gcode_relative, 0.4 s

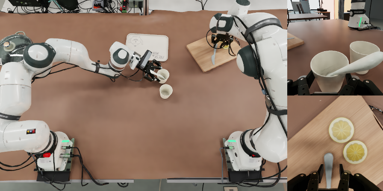R 650 -487 44, -1 -3 -100, -24 -97 3, 40. L 415 -90 52, -39 -84 -37, -91 42 0, 71. Camera -86 17 1037, 35 1 -94, 0 -100 -1

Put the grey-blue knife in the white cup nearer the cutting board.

T1 G91 G1 X-0.3 Y0.6 Z-7.1 A0.1 B-0.1 C-0.2 S39.8
T2 G91 G1 X0.0 Y0.0 Z0.0 A0.0 B0.0 C0.0 S31.7
